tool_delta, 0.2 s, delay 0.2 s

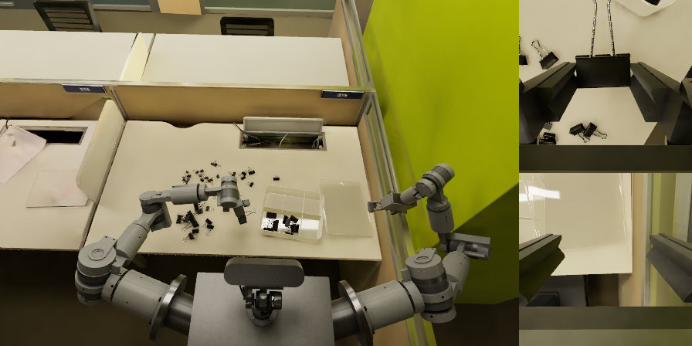R 506 1165 562, -2 97 24, 100 4 -7, 74. L -74 1319 613, 8 99 7, 31 5 -95, 48. Camera 1437, 1 84 54, 100 -1 0

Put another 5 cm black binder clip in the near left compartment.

R500500500500500500500 L577509507501506553489
